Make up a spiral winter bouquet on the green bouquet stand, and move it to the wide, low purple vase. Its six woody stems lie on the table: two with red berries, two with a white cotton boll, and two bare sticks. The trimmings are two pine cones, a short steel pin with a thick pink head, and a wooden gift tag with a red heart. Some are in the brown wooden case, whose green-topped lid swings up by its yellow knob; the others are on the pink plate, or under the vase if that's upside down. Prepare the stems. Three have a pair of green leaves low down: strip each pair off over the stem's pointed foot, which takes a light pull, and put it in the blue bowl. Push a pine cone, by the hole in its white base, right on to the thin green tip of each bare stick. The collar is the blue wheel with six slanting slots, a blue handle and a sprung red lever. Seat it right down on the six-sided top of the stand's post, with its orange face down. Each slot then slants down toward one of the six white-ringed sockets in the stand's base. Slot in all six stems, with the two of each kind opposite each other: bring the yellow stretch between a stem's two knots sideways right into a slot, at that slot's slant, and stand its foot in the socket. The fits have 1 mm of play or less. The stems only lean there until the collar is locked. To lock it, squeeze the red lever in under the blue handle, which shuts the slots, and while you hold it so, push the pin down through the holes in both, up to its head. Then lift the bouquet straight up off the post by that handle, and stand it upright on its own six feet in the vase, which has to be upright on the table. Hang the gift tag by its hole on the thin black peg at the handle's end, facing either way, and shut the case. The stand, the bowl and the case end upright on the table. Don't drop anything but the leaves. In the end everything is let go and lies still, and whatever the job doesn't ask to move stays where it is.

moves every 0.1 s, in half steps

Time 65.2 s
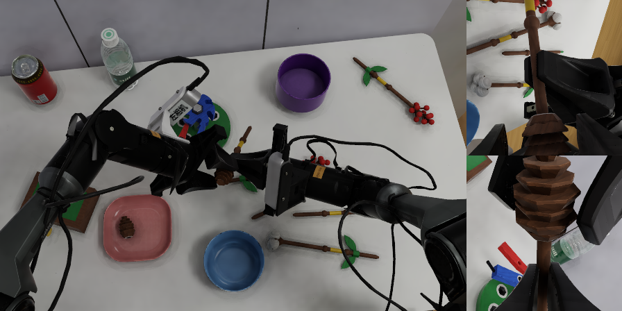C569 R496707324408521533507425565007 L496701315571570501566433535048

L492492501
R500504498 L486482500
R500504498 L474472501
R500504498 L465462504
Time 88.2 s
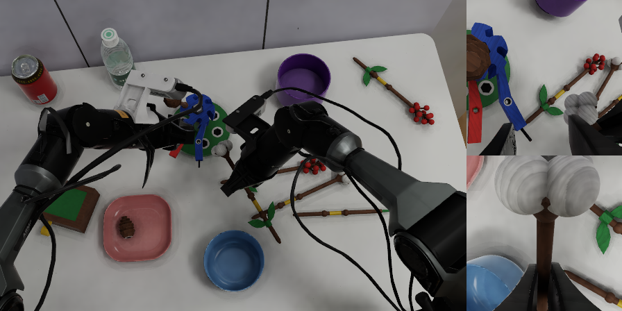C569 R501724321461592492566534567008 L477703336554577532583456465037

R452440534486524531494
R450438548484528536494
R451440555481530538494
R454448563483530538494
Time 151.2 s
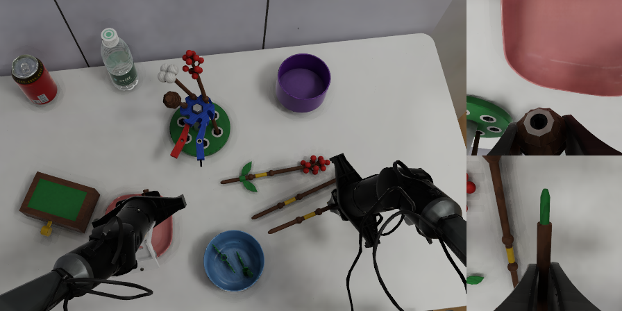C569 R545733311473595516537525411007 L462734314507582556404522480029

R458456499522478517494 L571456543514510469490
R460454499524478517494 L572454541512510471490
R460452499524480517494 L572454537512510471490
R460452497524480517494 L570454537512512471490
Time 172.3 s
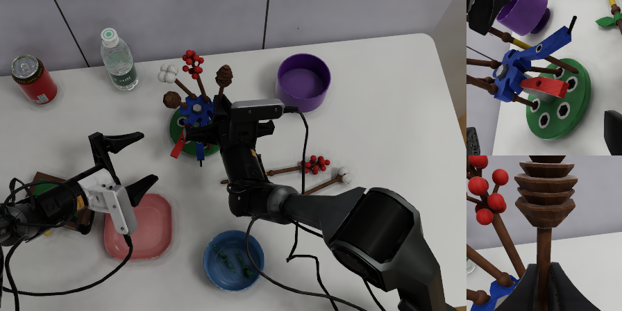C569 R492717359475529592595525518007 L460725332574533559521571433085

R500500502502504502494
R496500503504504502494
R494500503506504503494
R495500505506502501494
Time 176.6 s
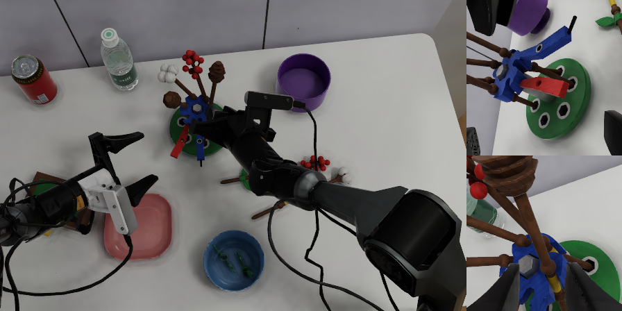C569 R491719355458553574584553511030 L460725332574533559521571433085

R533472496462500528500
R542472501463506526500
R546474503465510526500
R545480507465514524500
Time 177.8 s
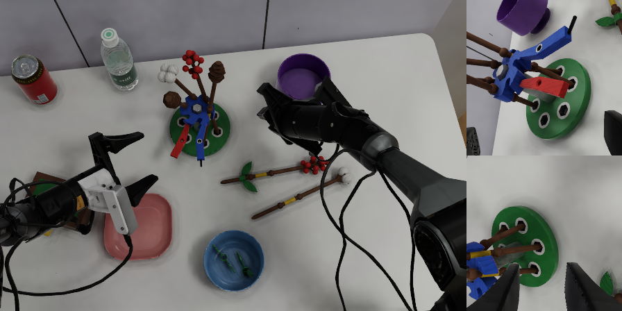C569 R516725351455580540562560449030 L460725332574533559521571433085

R538540470468508496500
R545548463464510494500
R538542466470508494500
R543546461467510492500
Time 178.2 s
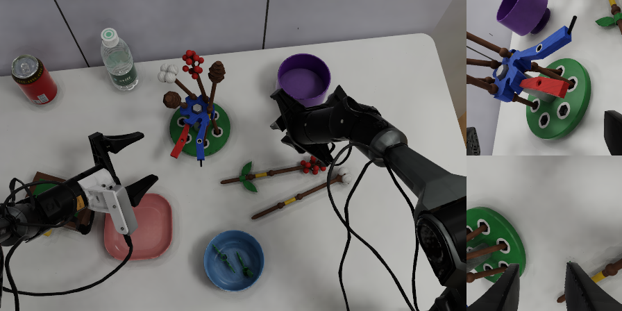C569 R522730346459586530560550437030 L460725332574533559521571433085

R550550454463512491500
R541542461469510492500
R546540455464512494500
R550540450461514493500
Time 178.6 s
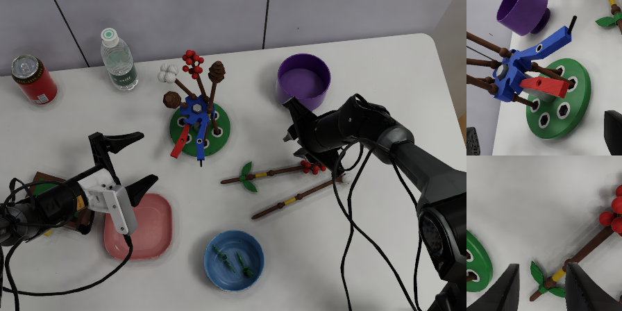C569 R529735341463591518557537426030 L460725332574533559521571433085

R556542440457518493500
R554540438457518493500
R540530450464512494500
R534522456468512494500
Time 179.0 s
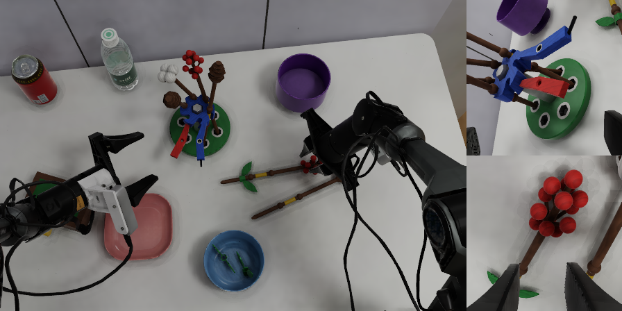C569 R536739334467594503550520416030 L460725332574533559521571433085

R529518459472510495500
R527514463474510495500
R524514467478508495500
R519512472480508496500
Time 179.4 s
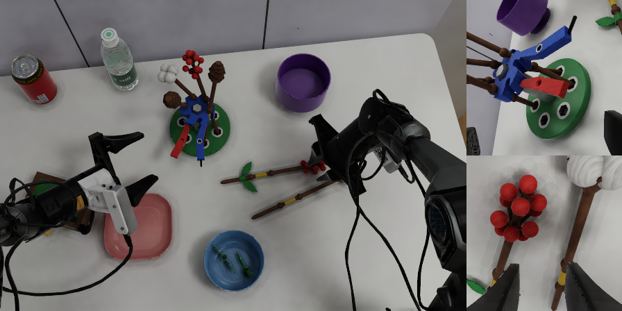C569 R540740330468595495546511412030 L460725332574533559521571433085

R517512474482506496500
R515512474482506498500
R515510474482506498500
R517510474482506498500
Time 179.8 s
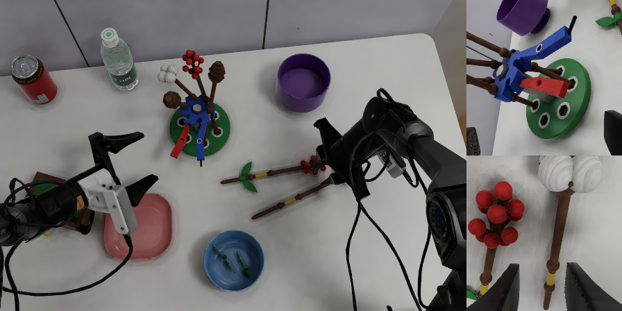C569 R542741327468594490543505410030 L460725332574533559521571433085

R513508477486506496500
R510508481488504497500
R506508485492502497500
R506506485492500497500
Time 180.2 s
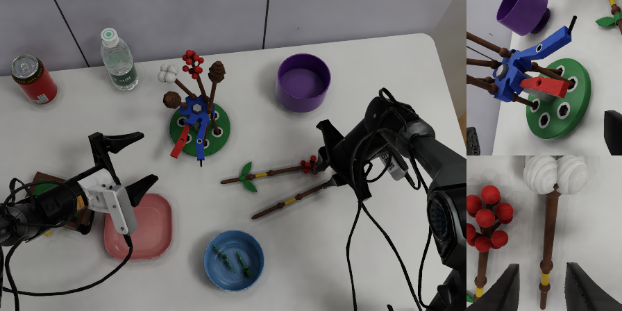C569 R543741326469594488542502409030 L460725332574533559521571433085

R506506487492500497500
R504506486492500499500
R503506488
R503504494
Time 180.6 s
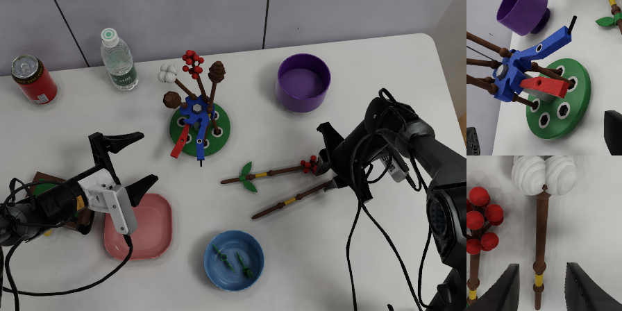C569 R543742325469594486542500409030 L460725332574533559521571433085

R500502496
hold
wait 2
R496512500 L500502502493498495500
R490522499502502500500 L499504506487498488500
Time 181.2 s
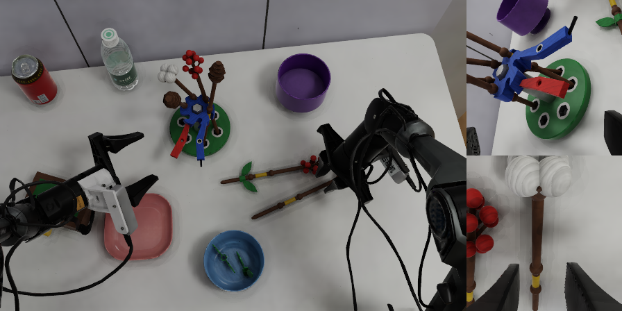C569 R543743324469594484542498409030 L460725332574533559523570432085

R484536500 L499506508478494481500
R479544504506502501500 L501510512471494476500
R475544505506502501500 L501512512467494474500
R477540503 L501514512465494472500
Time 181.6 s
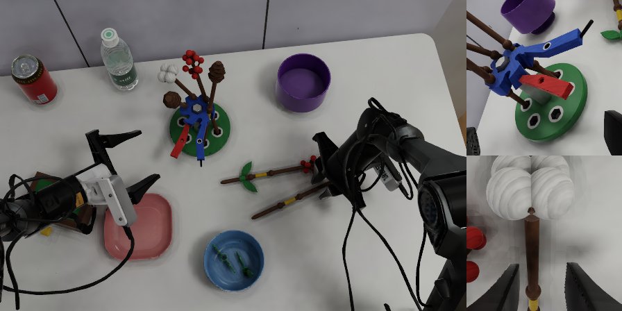C569 R542750323470594484541498409030 L460726334575533557534555424085

R481532504 L501514510463494471500
R483524504 L501516510463494473500
R487514507 L501516510463494473500
R489506507 L501516510463494473500
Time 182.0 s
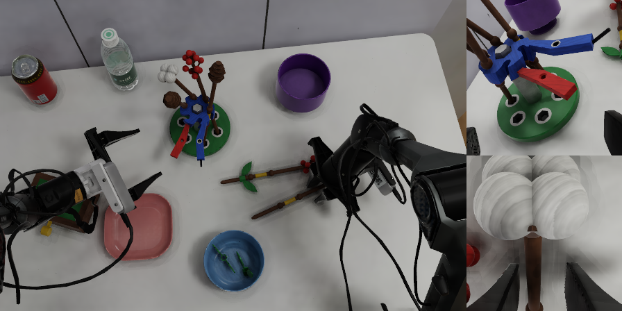C569 R540754323470594485541498409030 L460728336577533555545532417085

R491502507 L499516510463494473500
R493500507 L499516510463494473500
R493500505504500502471 L499516508461496475500
R493500507504500502471 L499518508461496475500
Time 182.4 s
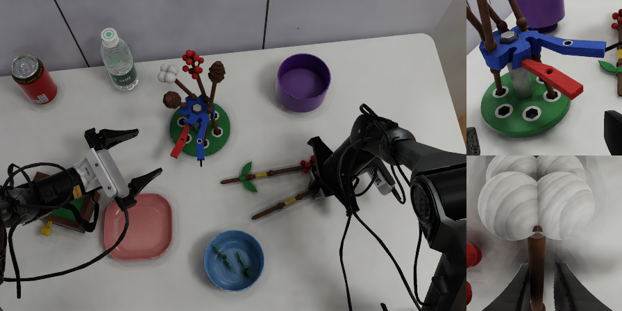C569 R540754323470594485541499409012 L459730337579532552552507415085

R493500505502500502485 L499518508461494475500
R496500503502500500494 L499518508463494475500
R498500504502500500494 L497518506463494475500
R498500502502500500494 L497518506460494477500
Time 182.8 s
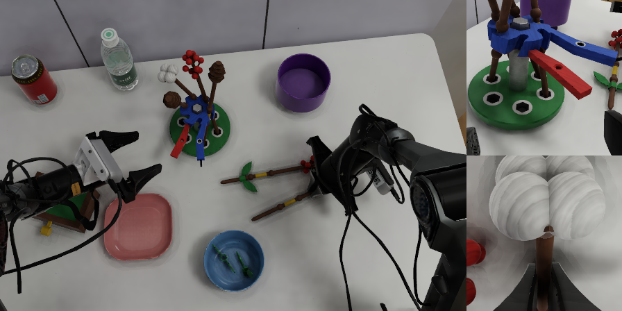C569 R539754323469594486541499409007 L459733338581532549556481419085

R500484502 L497518506460496477500
R500468500 L497518506462496477500
R496446503 L498518504468496482500
R493426505504500500494 L498516502474496485500
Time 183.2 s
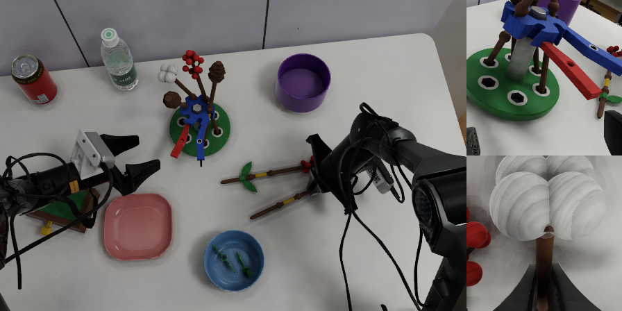C569 R538750323469594486540500408007 L458736339583532546555458428085

R476420519513498506494 L500510502483500492500
R460424531523496509494 L500506502492502497500
R467446526519496506494 L502504502
R458450531525496509494 L502504500
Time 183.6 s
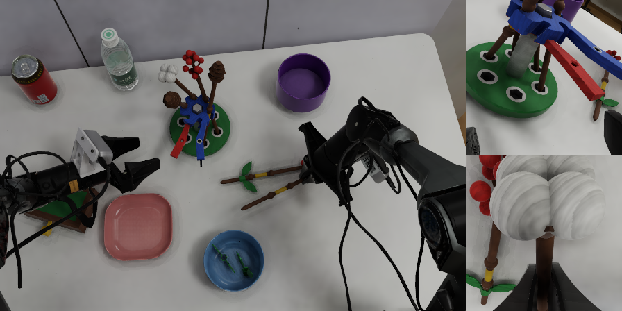C569 R533741326466594493543509410007 L458736339584532545555453431085

R447446536531496514494 L500504500
R447446538531496514494 L500504502
R443440537533494514494 L500504502
R439434537534494516494
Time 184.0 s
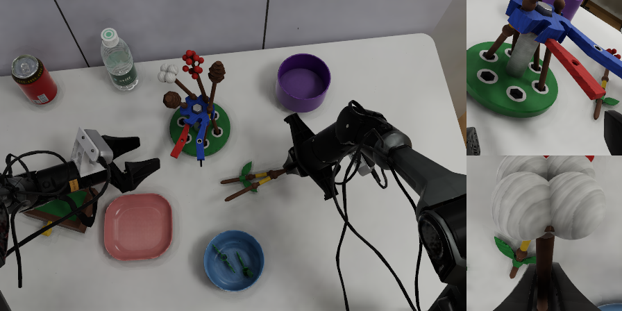C569 R524736331460592505545524414007 L458737339584532544554453430085

R444438532533494514494
R442432529534492516494
R440428527536490516494
R449434522533490514494
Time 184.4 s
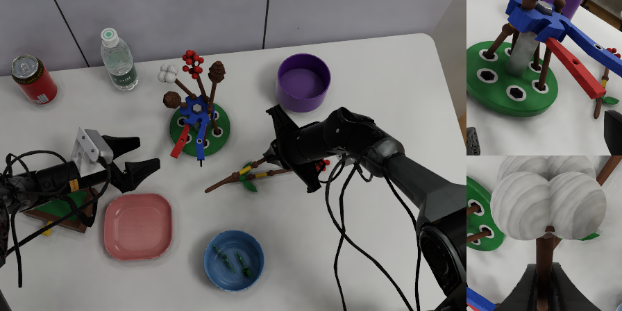C569 R514728334452586517546541422007 L458737339584532544554453430085

R447430518535490514494
R444424515537488514494
R456434513531490512494
R457430509533490512494
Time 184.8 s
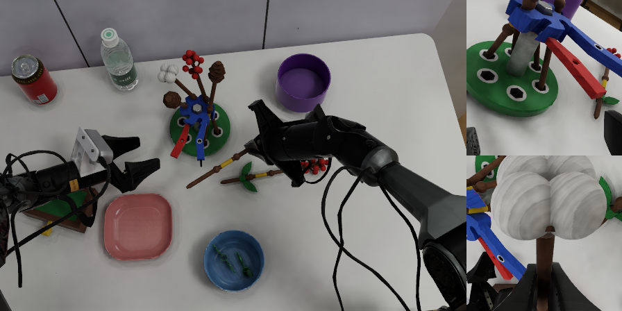C569 R507721336446580526548555432007 L458737339584532544554453430085

R453424506537488512494
R463434506531490510494
R463430504533490508494
R459422503539490509494
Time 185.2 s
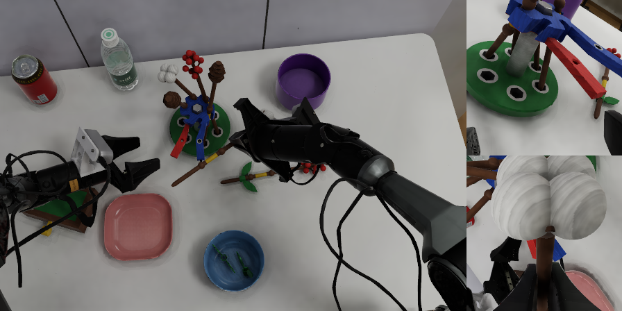C569 R498712336440572536550568447007 L458737339584532544554453430085

R469434502531492508494
R471428505535494508494
R469418506539494509494
R477430505533496508494
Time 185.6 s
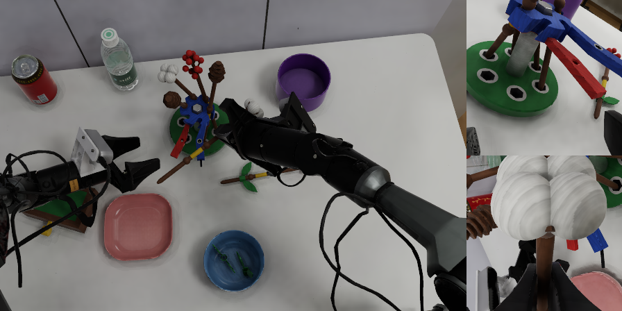C569 R492703336436562544549578462007 L458737339584532544554453430085

R479422510535500508494
R476412513539504511494
R482422512533504510494
R486412516537508510494
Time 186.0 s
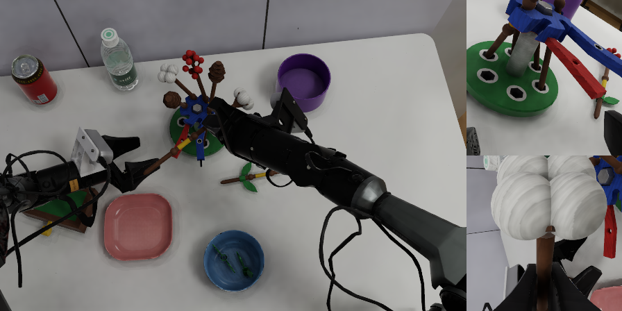C569 R488695337434552554547585475007 L458737339584532544554453430085

R487400523541512511494
R492412519535510510494
R497406522537514509494
R499400522539518509494
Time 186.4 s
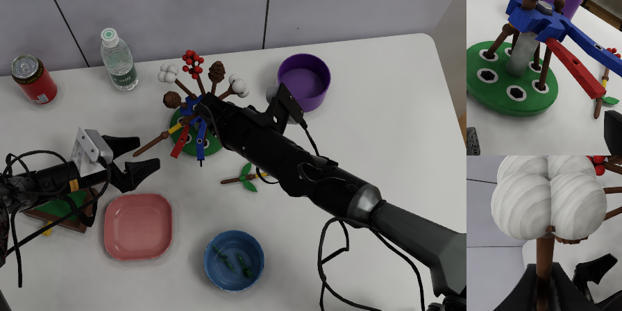C569 R486685340436540566543589488007 L458737339584532544554453430085

R504400521544522503494
R510402517544524499494
R515422510544524489494
R518436504540522483494
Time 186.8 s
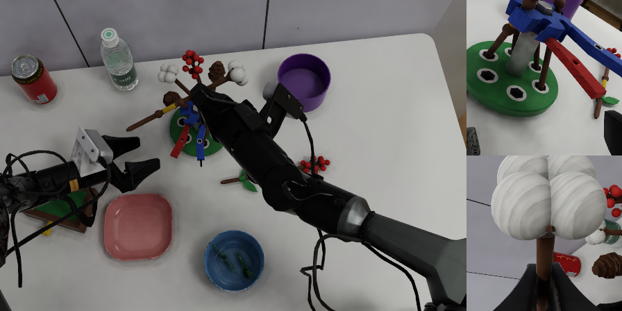C569 R486675342446526580546589503007 L458737339584532544554453430085

R519458496535518474494
R517478494530514467494
R513496490527512463494
R512512487523510458494
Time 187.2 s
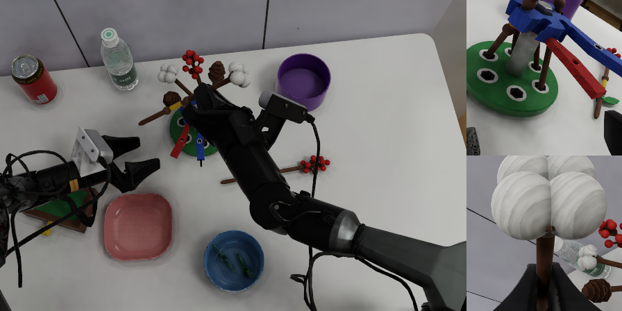C569 R487673341455521587560579512007 L458737339584532544554453430085

R510526487517506456494
R508534487514504453494
R504542486512504453494
R502550486510504453494
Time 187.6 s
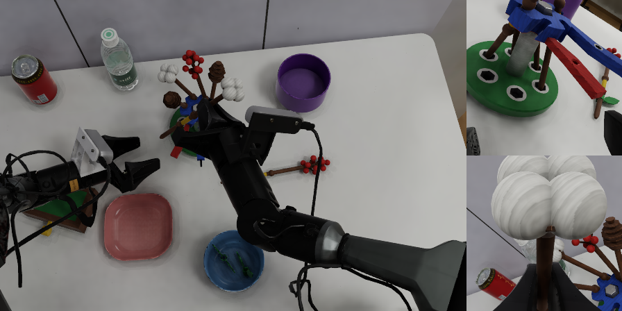C569 R488680338464526589580557516007 L458737339584532544554453430085

R499562490505504454494
R495572491503504456494
R497548496502504470494
R494548501500506482494
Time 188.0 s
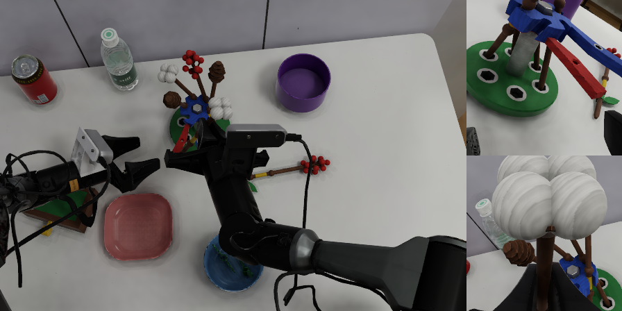C569 R487693336472533590592537515007 L458737339584532544554453430085

R491554507499510488494
R489558511499512490494
R486560512496514500494
R488552517497514506494
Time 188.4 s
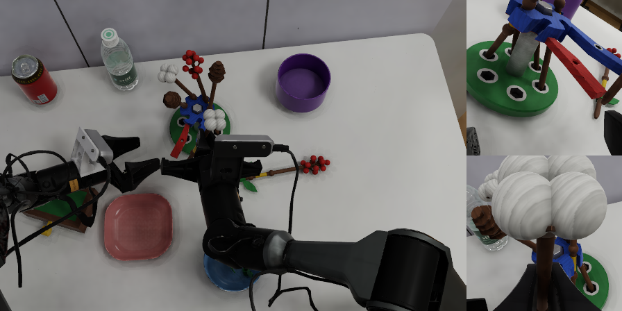C569 R486705336480538590595530508007 L458737339584532544554453430085

R490540517499514510494
R492530517501512510494
R494516515501510510494
R494510515501508510494
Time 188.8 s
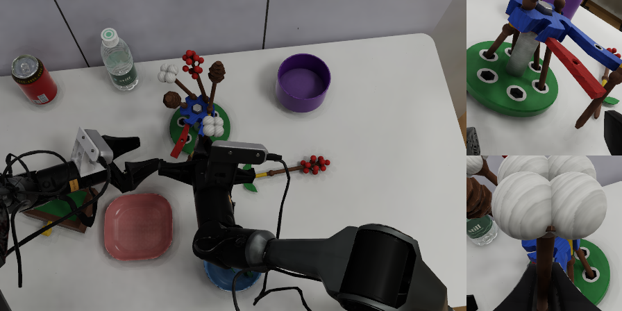C569 R485713337484540590594533502007 L458737339584532544554453430085

R494504515503508508494
R496504514503508508494
R498502514503508508494
R498500514503506508494
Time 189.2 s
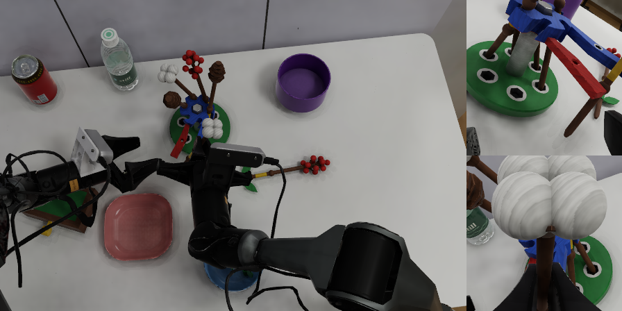C569 R484717338486540591594535499007 L458737339584532544554453430085

R498500516503506508494
R498500514503506508494
R498494514503504506494
R499488512505504507494
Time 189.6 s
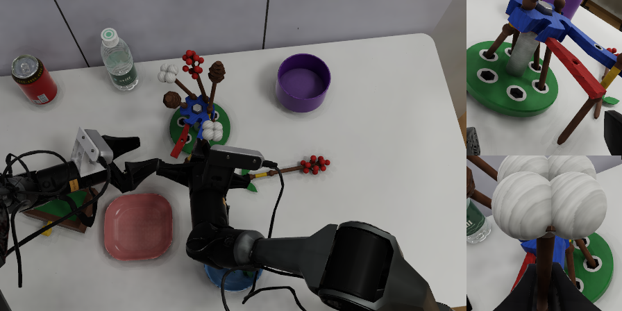C569 R484720338487541590593537497007 L458737339584532544554453430085

R499482512505502505494
R499482512505502505494
R499482512505502505494
R497482512505502505494
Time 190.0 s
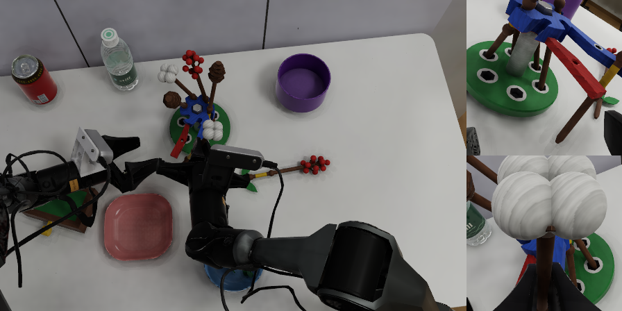C569 R484719339488540591593538496007 L458737339584532544554453430085

R499484510
R499490506
R500494502
R498496500
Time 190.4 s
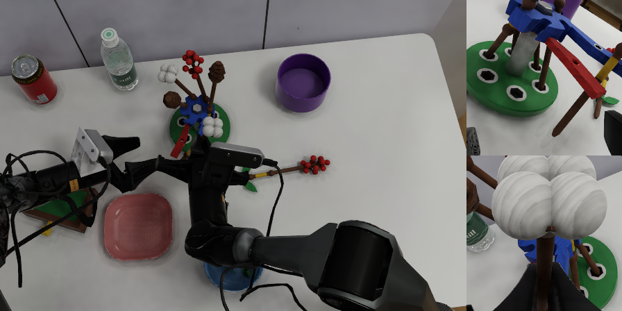C569 R484718340488538592592539496007 L458737339584532544554453430085

R500498500
hold
R500498504498498502494
R499500506
R501500512498496504494
R500500514497496506494
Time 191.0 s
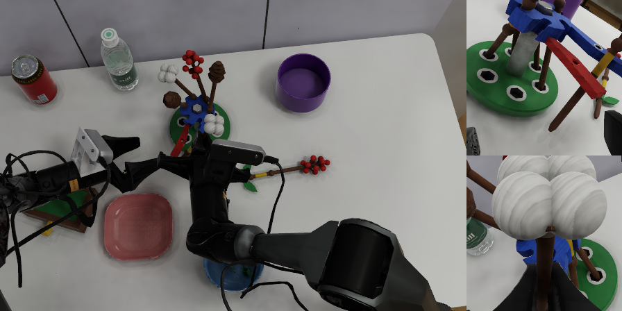C569 R484718341488538592592539496007 L458737339584532544554453430085

R500500518495496507494
R502500518495496507494
R502496518497496508494
R500492518497496508494
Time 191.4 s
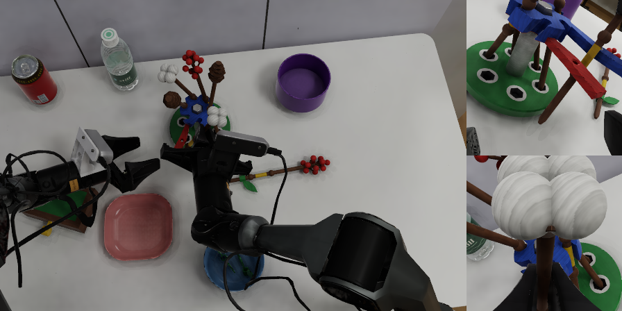C569 R485718345486539591591542496007 L458737339584532544554453430085

R500494518498496504494
R500498516498496500494
R499496512
R497496512498498498494
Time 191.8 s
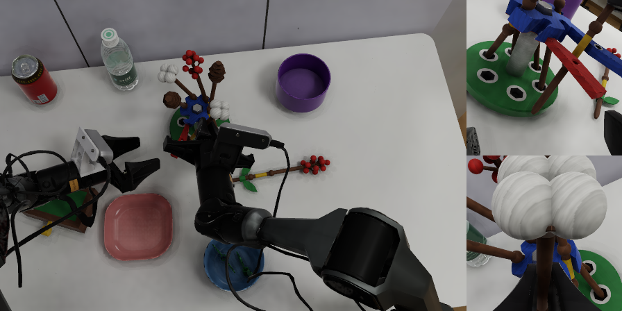C569 R486718348485539591590543496007 L458737339584532544554453430085

R497498512498498496494
R497502510
R499506510497500496494
R499508508497500494494
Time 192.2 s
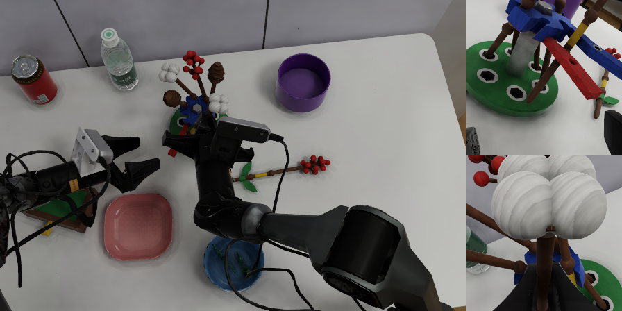C569 R486716350486538591591541497007 L458737339584532544554453430085

R498510504497500496494
R498512500
R498512498
R498510498
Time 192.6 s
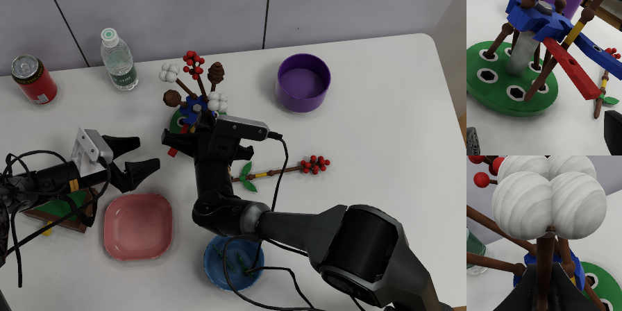C569 R486716351487538591592540497007 L458737339584532544554453430085

R498510498
R498508498
R498508498
R498504498
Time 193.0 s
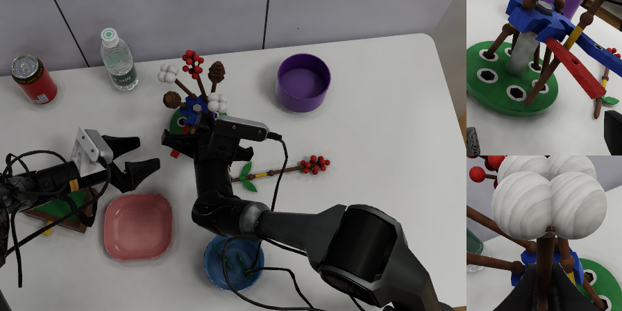C569 R485717351487539591592540496007 L458737339584532544554453430085

hold
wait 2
R502498502502500498494
R505496507502502496494
R505496509505502495494
